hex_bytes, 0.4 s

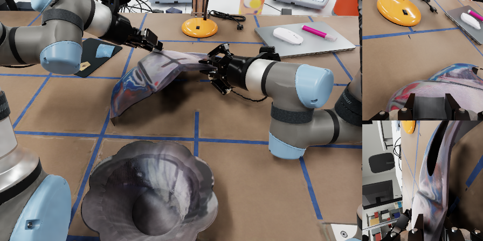R 61 394 572, -61 34 71, 13 93 -34, 22. L -82 387 663, 66 63 41, 73 -41 -55, 39. Camera 481, -1 73 68, 100 1 0

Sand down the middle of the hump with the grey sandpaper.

800800800800800800FF07DB8A17E285782C883FFF
